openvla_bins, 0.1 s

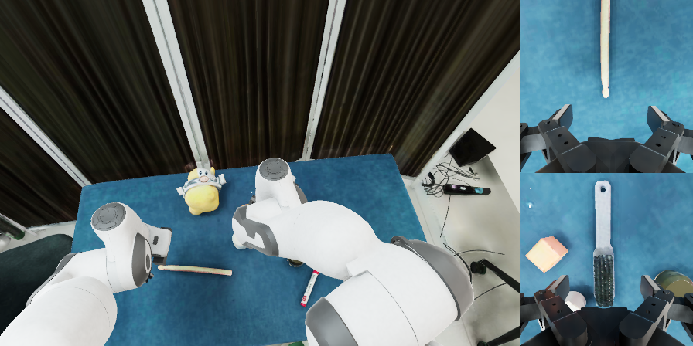R 33 149 1076, 0 48 88, 88 42 -23, 82. L -307 249 982, 1 49 87, -8 87 -49, 85. Camera 1110, -1 -49 -87

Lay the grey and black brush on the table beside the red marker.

128 128 128 128 128 128 246 128 128 128 128 128 128 255
